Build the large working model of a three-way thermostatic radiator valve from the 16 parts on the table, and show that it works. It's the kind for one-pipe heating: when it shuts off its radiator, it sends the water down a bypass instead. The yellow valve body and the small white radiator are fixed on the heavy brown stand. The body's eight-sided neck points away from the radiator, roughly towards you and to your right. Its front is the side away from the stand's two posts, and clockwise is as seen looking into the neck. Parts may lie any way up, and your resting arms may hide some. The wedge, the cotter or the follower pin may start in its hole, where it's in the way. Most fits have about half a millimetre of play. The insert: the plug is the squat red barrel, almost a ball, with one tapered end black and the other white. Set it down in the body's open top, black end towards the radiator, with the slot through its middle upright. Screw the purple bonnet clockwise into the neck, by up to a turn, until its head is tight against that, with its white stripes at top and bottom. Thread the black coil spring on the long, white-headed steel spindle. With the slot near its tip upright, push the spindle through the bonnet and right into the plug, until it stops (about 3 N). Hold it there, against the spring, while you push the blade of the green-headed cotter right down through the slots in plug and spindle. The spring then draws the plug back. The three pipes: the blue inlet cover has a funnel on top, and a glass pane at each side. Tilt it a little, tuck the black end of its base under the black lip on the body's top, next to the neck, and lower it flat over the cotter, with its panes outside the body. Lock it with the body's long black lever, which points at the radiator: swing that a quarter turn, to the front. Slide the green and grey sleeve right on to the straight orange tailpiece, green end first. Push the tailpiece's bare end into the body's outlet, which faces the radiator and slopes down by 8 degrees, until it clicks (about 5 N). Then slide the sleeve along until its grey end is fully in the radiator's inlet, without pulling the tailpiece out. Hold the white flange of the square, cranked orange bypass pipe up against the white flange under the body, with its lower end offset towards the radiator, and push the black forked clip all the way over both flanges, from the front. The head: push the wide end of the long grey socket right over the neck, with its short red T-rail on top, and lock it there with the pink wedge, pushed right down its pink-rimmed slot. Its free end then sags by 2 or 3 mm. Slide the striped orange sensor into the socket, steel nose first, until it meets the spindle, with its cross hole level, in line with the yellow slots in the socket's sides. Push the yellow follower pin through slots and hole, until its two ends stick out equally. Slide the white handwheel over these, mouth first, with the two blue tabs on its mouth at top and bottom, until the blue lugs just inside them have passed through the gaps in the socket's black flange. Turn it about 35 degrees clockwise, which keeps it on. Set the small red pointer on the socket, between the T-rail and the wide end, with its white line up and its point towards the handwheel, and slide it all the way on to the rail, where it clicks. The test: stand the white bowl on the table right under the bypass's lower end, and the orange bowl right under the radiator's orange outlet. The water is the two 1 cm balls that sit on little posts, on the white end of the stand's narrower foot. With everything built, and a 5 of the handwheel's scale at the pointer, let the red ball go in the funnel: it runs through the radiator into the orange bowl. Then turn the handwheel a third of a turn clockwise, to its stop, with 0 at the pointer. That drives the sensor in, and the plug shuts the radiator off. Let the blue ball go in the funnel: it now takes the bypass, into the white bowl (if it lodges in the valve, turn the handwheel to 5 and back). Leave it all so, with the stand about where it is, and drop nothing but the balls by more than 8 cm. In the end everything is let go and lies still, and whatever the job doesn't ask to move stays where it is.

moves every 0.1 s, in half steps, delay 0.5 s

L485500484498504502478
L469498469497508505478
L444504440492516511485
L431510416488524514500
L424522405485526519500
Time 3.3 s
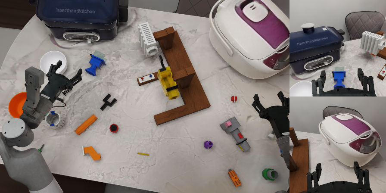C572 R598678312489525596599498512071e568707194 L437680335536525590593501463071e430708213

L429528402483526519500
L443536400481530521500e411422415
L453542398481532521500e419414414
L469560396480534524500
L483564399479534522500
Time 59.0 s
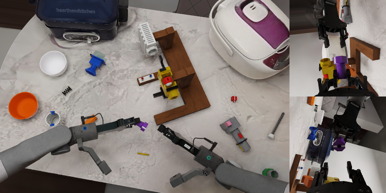C572 R510701287415492551488407466041e621649226 L493700293594517528483598495020e378649233

hold
hold
hold
R487496510
R477492518500498498500
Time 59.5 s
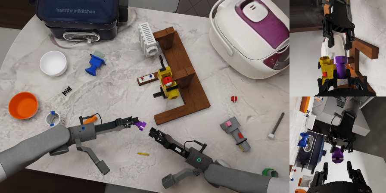C572 R506702285414486548492409460041e617656231 L493700293594517528483598495020e378648232

R475490518
R480490515
R484494513
R486496510
R491496508
R491496508500500500493
R491498508500500500493
R493498505502500500495
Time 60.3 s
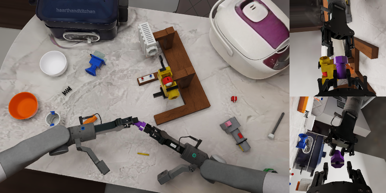C572 R501701289413487548492409460041e615656235 L493700293594517528483598495020e378648232

R493500505
R493500505
R494498503500500498464
R498500502500500498464
R500500500500500500470
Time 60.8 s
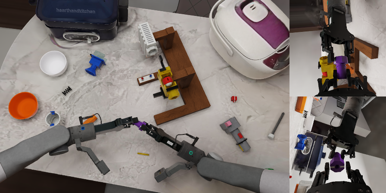C572 R499700290413487548492409460036e614657237 L493700293594517528483598495020e378648232

R500500500500500500470
R500500500500500500470
hold
hold
hold
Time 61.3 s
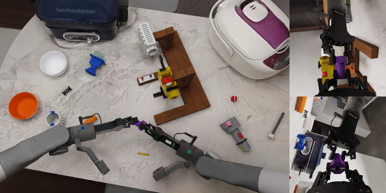C572 R498700291413487548491409460030e613657237 L493700293594517528483598495020e378648232

hold
L500498500500500500514
L500500500500500500509
L500500500502500500507
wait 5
L485496496
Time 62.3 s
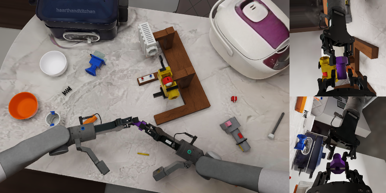C572 R498700291413487548491409460030e613657237 L493700293594517528483599496028e378648232

L472494492
L470496491
L483498495
L487498496
L487498494
L485498494
L487498494
L487498494
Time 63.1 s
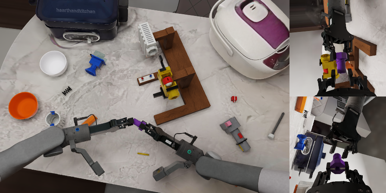C572 R498700291413487548491409460030e613657237 L489699292594517528484599496028e377645229

L487498494
L487498496
L493498497
hold
hold
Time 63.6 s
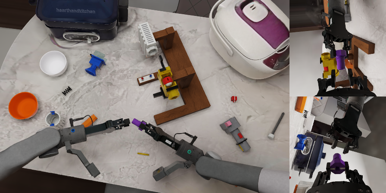C572 R498700291413487548491409460030e613657237 L485699291594517528484599496028e376643227

hold
R514502486501498492490 L484498499
R527504469504498485490 L465498498
R554514449511502466490 L435498500
R570524434514504451490 L415494500
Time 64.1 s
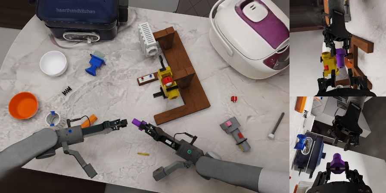C572 R498700291413487548491409460030e615655235 L484698290594517528484599496028e376641225

R581520450520510448490 L405494501
R578514471524516451490e541462382 L405496503
R575504500529522455490e529480390 L405496501
R572498517530526459490 L403494502
R554482534533528466490 L425496502
R544474545532530470490 L446498503
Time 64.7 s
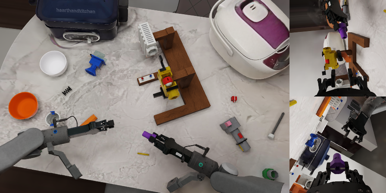C572 R511705279414511549462422451030e622646223 L468696289595516527484599496028e375636220

R528468548529528479490 L474498502
R520466547528526485490 L490502504
R507464545527524490490
R503464544525522492490e488534540
R495462543523522494490e483540547
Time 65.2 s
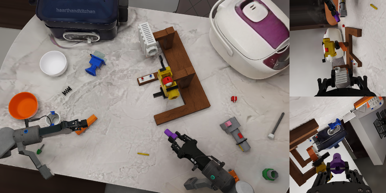C572 R527704285435522573426458447030e627642208 L448695289595517528484599496028e375631215

R497466545524524496490
R487474534518516499490
R484486527512512502490
R490494514506506501490
R494498503
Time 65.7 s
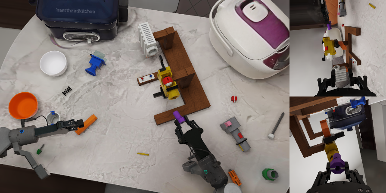C572 R531695296454510588413477457030e625646215 L447695289594517528484599496028e375630215

hold
hold
hold
hold
R499500506
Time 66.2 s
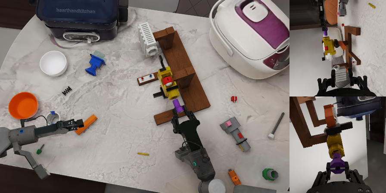C572 R529690303465499594408482465030e621653225 L447695289594517528483599496028e375630215

R498498511
R497496507
R498498502
hold
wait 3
R499498504500502500490
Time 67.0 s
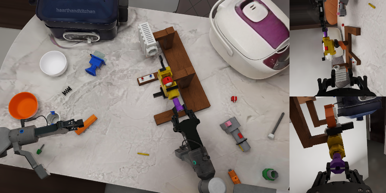C572 R529690304465499594408482465030e621653226 L447695289594517528483599496028e375630215

R497498507
R495500507
R498502511
R498500511
R496498511
R497498507
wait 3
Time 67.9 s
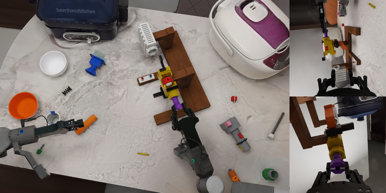C572 R528690306466499594408482466030e620654227 L447695289594517528483599496028e375630215

R499502504
R497502509
R495500509
R497500509
R497500509
R497500509
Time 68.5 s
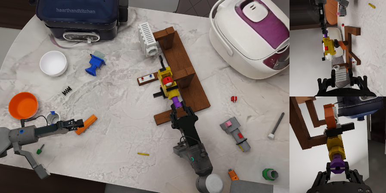C572 R528690307466499594408482466030e619654228 L447695289594517528483599496028e375630215

R497500507
hold
hold
hold
hold
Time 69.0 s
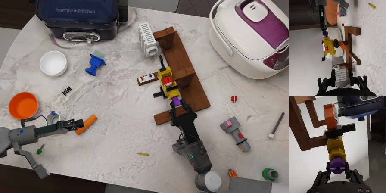C572 R527690309466499594408482466030e619654230 L447695289594517528483599496028e375630215

R498500502
R499500504
R497500507
R497500509
R499500504
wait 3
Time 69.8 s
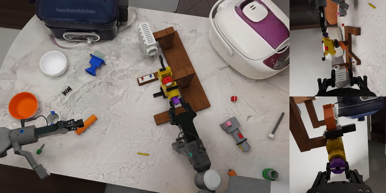C572 R527690310466499594408482466030e618654230 L447695289594517528483599496028e375630215

R500500502496500513490
R500500502490500526490
R501500504483500545490
R501502504477500560490
R501502504479500558490
R501502504480500554490
R500502502482500550490e503530469
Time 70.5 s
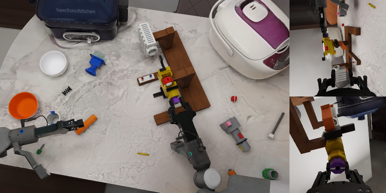C572 R526690311466499594409475467030e618655231 L447695289594517528483599496028e375630215

R498502502483500545490e504536461
R500502502483500547490
R500502502481500548490
R498502502480500552490
R498502502481500556490
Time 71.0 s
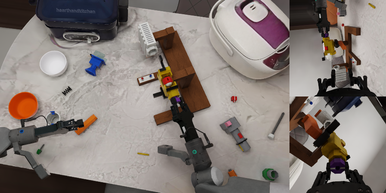C572 R527691311466500594437426477030e618658227 L447695289594517528483599496028e375630215

R498502502477500560490e495538456
R498504500476500563490e493538455
R498502500476500565490
R498502500476500567490
R498502500476500567490
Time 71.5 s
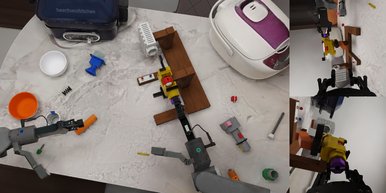C572 R527691311466500594478403492030e618665219 L447695289594517528483599496028e375630215

R498502498476500567490
R498502498476500565490
R496500499476500565490
R496500499476500567490
R496500499476500567490e483528468
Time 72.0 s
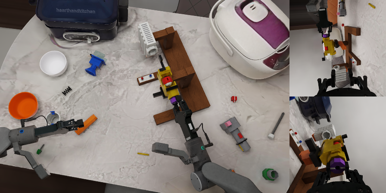C572 R527692312466501594531406512030e617672211 L447695289594517528483599496028e375630215

R498500498476500565490e482528466
R498500498476500567490
R498498498476500567490
R496498501476500565490
R496498501476500565490
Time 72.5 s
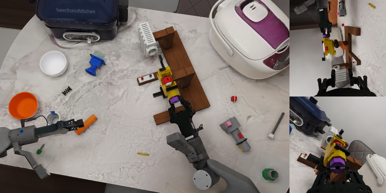C572 R526693312466501594578445529030e614677205 L447695289594517528483599496028e375630215

R498496498478500564490
R498496498478500564490e475526470
R498496500476500567490e470528468
R498496500476502567490
R498496498476502565490
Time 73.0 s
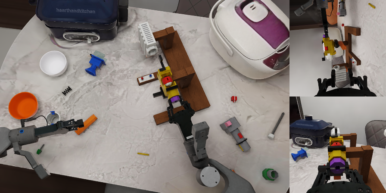C572 R525693312465501594593507535030e610683199 L447695289594517528483599496028e375630215

R500496498476500565490
R500496500476500565490
R500496500476502565490
R500494498476502567490e458526464
R500496500484500549490e462522468
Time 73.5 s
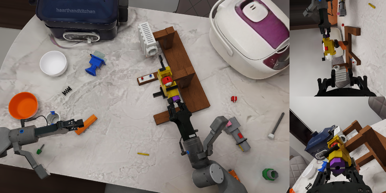C572 R524692312465501594566571524030e604689193 L447695289594517528483599496028e375630215

R502498500487500534490
R502498500490500528490
R502496500492502524490
R502496500492502524490
R502498500492500524490
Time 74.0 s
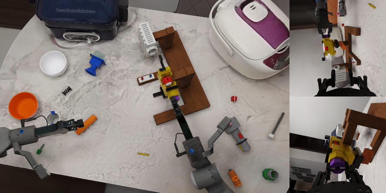C572 R524691312464501593521597508030e598693188 L447695289594517528483599496028e375630215

R502498500492500524490
R502498500492502524490
R502498500496502515490
hold
hold
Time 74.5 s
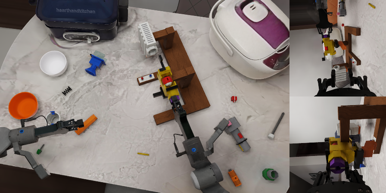C572 R524691312464500593497600498030e593696184 L447695289594517528483599496028e375630215

hold
hold
R502498500500500500514
R502498500500500500512
R502498500500500500510
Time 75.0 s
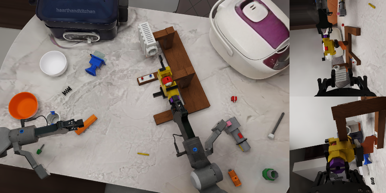C572 R524691312464500593485599494030e591697183 L447695289594517528483599496028e375630215

hold
hold
hold
hold
hold
hold
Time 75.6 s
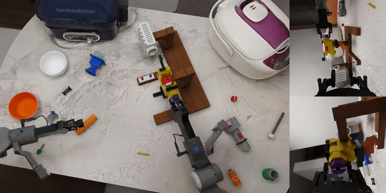C572 R524690312465500594485599495040e592696182 L447695289594517528483599496028e375630215

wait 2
R511502478 L493504507490492500500
R520502458500500498500 L488510516482484501500
R560504444497492480500 L480518526470472503500
R593500438494486464500 L473522533460464503500
R603506449493488457496e598366454 L471524531460462503500
R591516461491488457500e569376464 L473524531462464502500
R598534470486492454500 L471524533460462503500
R605544473485494448500 L471524535458462505500
R611556474481496446500 L471524535456460505500
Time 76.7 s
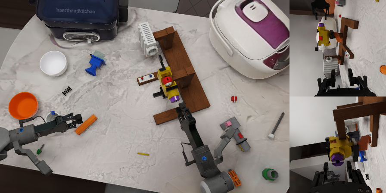C572 R533690303461504592493599493040e600686175 L444698295589524540485596476028e375628213

R618562477479498447500 L470524537456458503500
R623564482479502447500e490480473 L470524537454456504500
R625562486479506447500e493492485 L470524539454456504500
R626556487477510449500 L476522540456458501500
R623552486477510449500 L477518542460460501500
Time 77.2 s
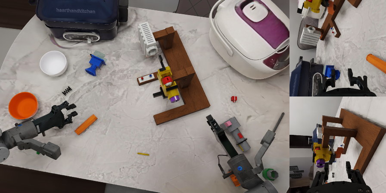C572 R558697295460530587534593484037e617657167 L436705304570545556499579439028e376624211

R623546484475512447500 L477516542462462502500
R624544480473514446500 L477516542462462502500
R622534476473516446500e519490531 L479514544462462502500
R621528472471518444500e521488543 L479514544464462502500
R584516482477514457500 L479514546462458500500
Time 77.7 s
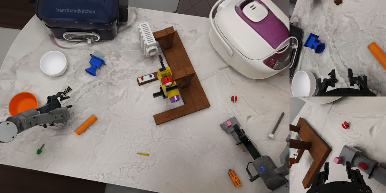C572 R588712290485561578571561466037e617650163 L427713314544572554528546416028e376627214

R551508492485510470500 L475518547458456501500
R524504496493506485500 L485512543470466501500
R506502501 L491506534480476499500e528538560
L492502515488488500500e515520530
L502498510
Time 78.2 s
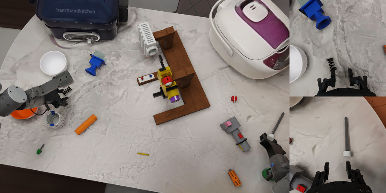C572 R619722284529575559583511445037e621646171 L419719323524590535558516420028e376641227

hold
hold
hold
hold
hold
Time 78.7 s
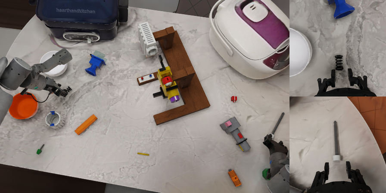C572 R623723283538575554581501442037e624643177 L416722330517597519574500433028e382652242

R505520507 L500522502
R508536513 L503540506
R506530509 L504534501
R503524508 L504528501498500502500
R504526510 L503528504
R503524508 L504528501
R503520506 L502524500
R502516502 L502518500
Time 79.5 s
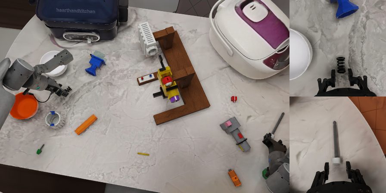C572 R624727284539574555581501441037e625641182 L416726331517597519574500433028e383653243

R502514502498500500490 L502514500500500500494
R502514502498500500490 L500514500500500500494
R500514502498498500493 L502514498498500500495
R500514500 L502514500
R502514502 L502514500
